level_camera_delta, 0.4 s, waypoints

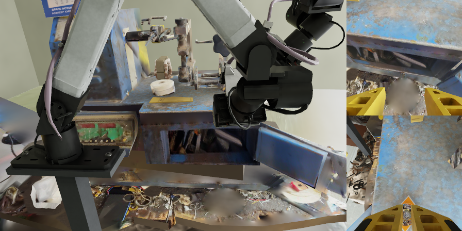R 218 211 705, -71 70 8, 14 2 99, 7. L 114 274 592, -5 62 78, 100 2 4, 38. Camera 545, -4 40 92, 100 9 0

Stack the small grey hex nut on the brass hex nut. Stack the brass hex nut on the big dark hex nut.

R500501499500500500527 L500500500500500500499
